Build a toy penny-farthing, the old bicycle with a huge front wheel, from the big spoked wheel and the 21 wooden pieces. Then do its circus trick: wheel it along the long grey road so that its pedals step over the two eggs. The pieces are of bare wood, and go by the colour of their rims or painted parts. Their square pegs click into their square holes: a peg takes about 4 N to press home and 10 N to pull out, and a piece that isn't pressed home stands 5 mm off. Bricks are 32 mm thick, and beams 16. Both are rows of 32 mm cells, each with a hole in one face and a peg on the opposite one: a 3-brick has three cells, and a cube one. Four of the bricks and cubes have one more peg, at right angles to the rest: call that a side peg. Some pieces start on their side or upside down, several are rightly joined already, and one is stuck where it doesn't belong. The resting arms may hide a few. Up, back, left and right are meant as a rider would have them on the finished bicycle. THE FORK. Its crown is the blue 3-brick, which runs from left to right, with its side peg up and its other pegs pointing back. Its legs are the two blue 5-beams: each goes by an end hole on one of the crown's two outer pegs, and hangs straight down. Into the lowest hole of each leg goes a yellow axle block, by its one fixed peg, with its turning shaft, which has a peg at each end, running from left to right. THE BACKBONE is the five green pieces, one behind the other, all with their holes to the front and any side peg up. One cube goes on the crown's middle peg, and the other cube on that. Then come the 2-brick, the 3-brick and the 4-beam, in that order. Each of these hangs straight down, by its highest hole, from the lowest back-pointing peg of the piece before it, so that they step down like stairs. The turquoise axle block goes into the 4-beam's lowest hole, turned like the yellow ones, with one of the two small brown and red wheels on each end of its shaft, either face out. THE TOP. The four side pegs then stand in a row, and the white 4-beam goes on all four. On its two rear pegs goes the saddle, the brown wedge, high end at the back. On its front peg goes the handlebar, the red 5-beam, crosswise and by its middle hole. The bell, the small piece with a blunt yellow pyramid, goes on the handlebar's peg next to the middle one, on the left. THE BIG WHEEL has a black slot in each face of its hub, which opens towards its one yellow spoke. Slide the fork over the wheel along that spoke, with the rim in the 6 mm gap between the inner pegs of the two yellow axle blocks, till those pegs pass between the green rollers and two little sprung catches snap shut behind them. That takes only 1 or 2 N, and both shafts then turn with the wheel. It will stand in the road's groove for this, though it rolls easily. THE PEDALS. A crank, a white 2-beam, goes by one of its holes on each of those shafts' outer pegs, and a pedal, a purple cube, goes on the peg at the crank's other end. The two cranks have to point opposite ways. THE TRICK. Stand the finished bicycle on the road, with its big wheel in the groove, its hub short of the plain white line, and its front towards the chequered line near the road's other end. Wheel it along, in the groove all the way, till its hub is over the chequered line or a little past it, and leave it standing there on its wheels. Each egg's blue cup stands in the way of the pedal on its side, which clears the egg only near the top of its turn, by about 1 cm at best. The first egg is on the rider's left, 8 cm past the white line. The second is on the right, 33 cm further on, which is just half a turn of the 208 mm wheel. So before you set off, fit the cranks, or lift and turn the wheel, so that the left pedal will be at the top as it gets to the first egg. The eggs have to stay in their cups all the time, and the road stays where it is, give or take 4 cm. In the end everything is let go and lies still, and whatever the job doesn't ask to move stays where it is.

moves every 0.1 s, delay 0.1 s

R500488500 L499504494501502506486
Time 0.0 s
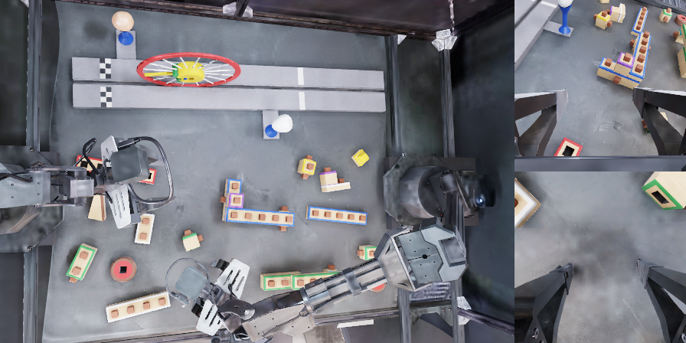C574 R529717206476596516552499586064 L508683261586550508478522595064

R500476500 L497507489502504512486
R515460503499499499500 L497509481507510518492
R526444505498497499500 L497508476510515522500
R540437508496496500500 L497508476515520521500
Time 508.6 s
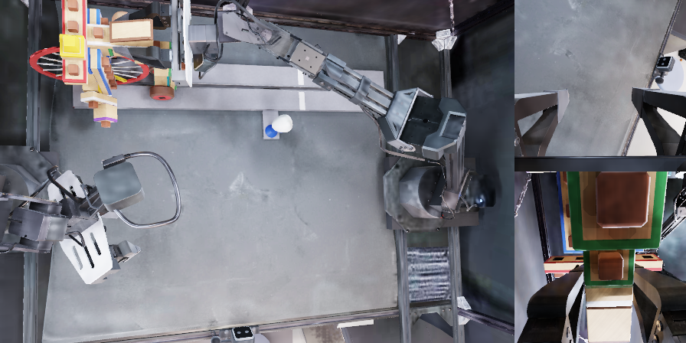C574 R484653315404527495505500400030 L491658239557581488459541581062

hold
hold
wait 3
R500500501500500500533
R500500501500500500533
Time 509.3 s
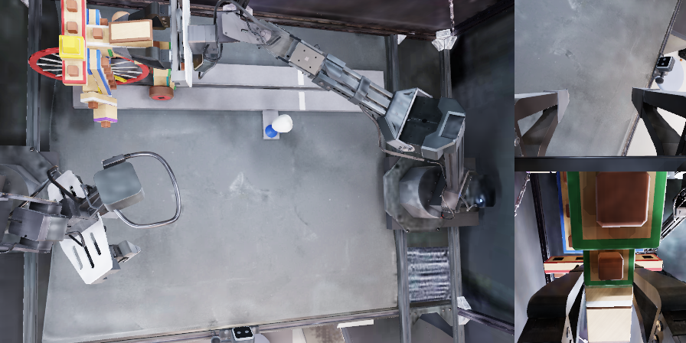C574 R484654314404527495505501400033 L491658239557581488459541581062

R500497499500500500526
R501488500500501502507
R501487501
R501487501
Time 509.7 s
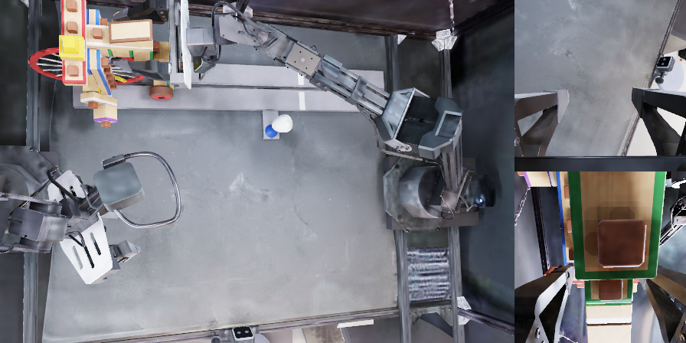C574 R484657314404529494506500400061 L491658239557581488459541581062

R501489500
R501489500
R501489499
R511485500
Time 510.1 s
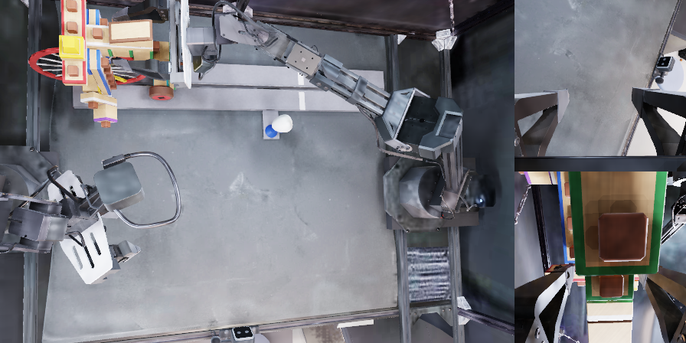C574 R484656314404529495506500400062 L491658239557581488459541581062

R520482500
R534476502
R544473506
R551471507
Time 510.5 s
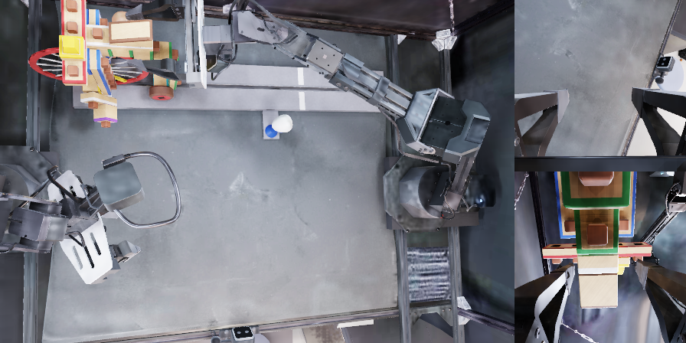C574 R491648313404527494506500400062 L491658239557581488459541581062

R552472506
R548477504
R543480502
R535488502
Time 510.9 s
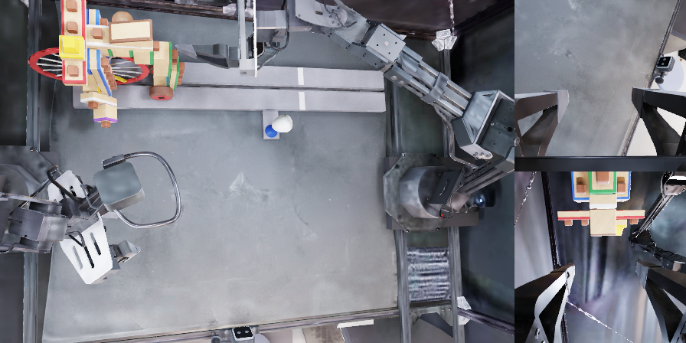C574 R508635315404526495505501400062 L491658239557581488459541581062

R528492503
R516501502
R507507503
R501511502
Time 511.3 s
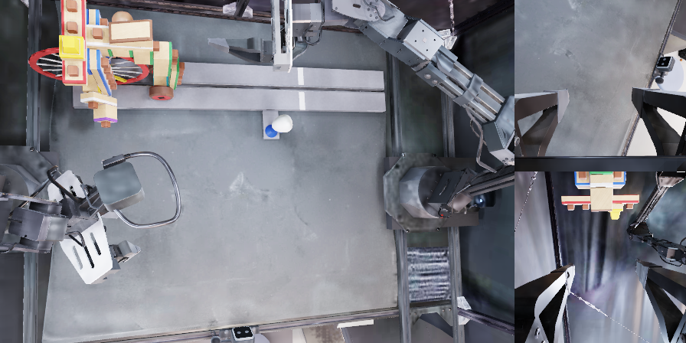C574 R517629316404526495505501400062 L491658239557581488459541581062

R499512503
R499511503
R499511503
R499510503
R499509503
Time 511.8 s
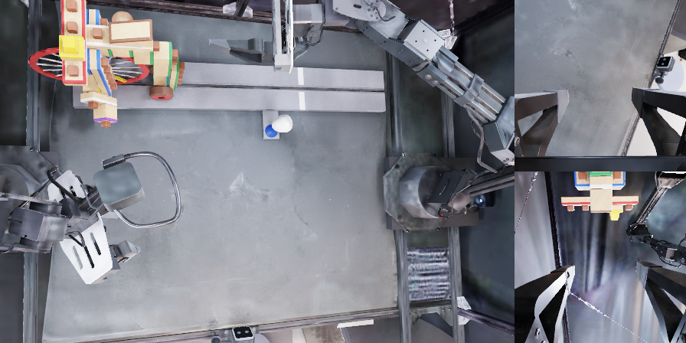C574 R518630316404526495505501400062 L491658239557581488459541581062

R499509503
R499507502
R499505501
R499503500
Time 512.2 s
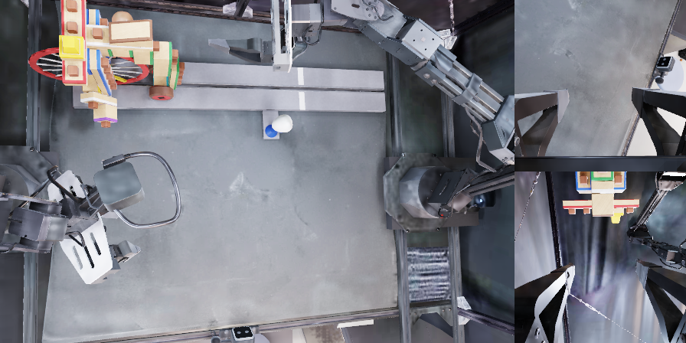C574 R518631316404527495505501400062 L491658239557581488459541581062

R499502500
hold
hold
hold
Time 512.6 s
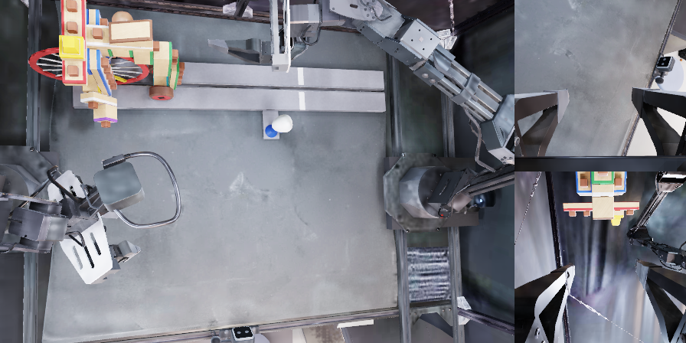C574 R517632316404527495505500400062 L491658239557581488459541581062

hold
hold
hold
hold
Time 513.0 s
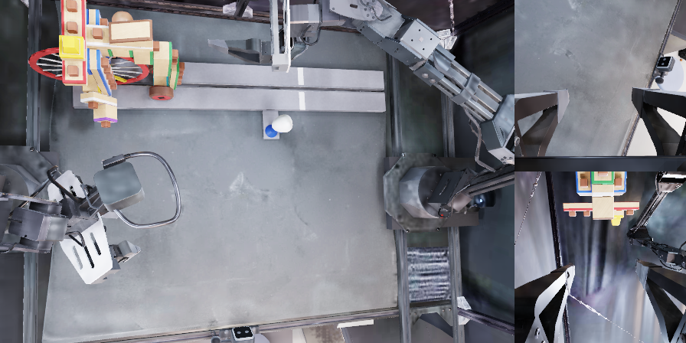C574 R517632316404527495505500400062 L491658239557581488459541581062

hold
hold
hold
hold
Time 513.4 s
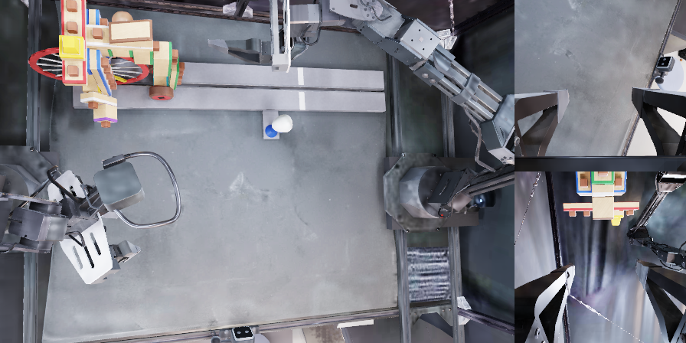C574 R517632316404527495505500400062 L491658239557581488459541581062

hold
hold
hold
hold
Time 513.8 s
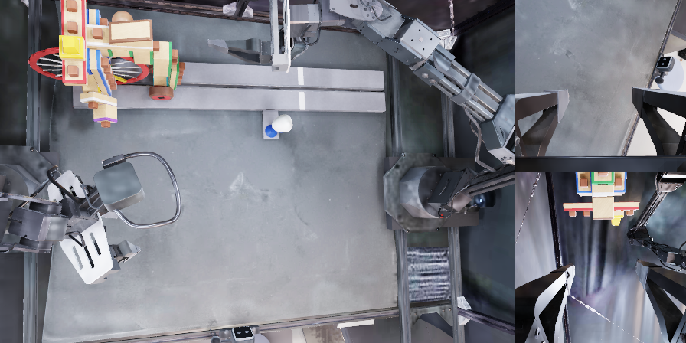C574 R517632316404527495505500400062 L491658239557581488459541581062

done
